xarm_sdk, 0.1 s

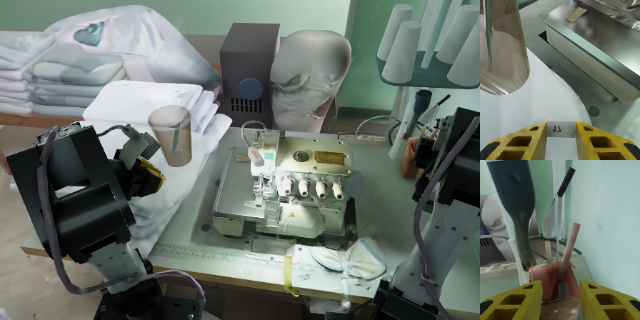R 417 -388 154, 96 -22 -17, -22 -97 0, 28. L 249 250 165, 54 -60 -59, -73 -68 2, 21. Camera -252 -19 699, 72 12 -68, 11 -99 -5
right.set_servo_cartesian([417.4, -388.3, 153.6, 180.0, -79.9, -13.0])
right.set_gripper_position(249)
left.set_servo_cartesian([248.9, 249.9, 164.6, 177.9, -54.0, -45.4])
left.set_gripper_position(187)

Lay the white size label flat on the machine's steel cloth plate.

right.set_servo_cartesian([409.7, -389.3, 168.1, 179.6, -81.4, -12.1])
right.set_gripper_position(252)
left.set_servo_cartesian([240.4, 208.4, 171.9, 180.4, -54.9, -52.4])
left.set_gripper_position(154)
